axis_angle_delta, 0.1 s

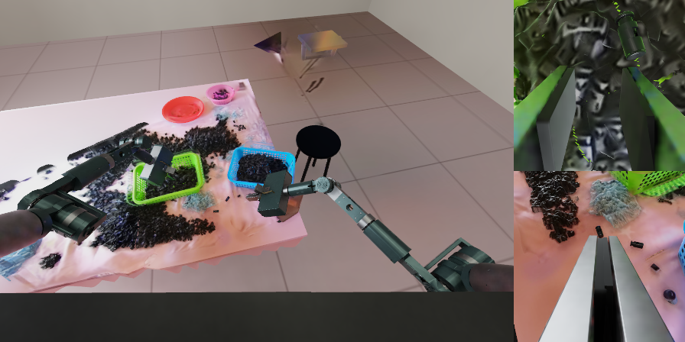R 515 21 194, 20 76 -61, 97 -25 0, 0. L 698 381 75, 21 -24 -95, -93 24 -26, 22. Base. Camera 109 1 911, 59 0 -80, 0 -100 0

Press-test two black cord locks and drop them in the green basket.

right position: 0.0 0.0 0.0; rotation: 0.79 0.34 0.50 0.1
left position: -0.2 -0.3 1.0; rotation: -0.34 0.93 0.14 0.5; gripper: 3.6
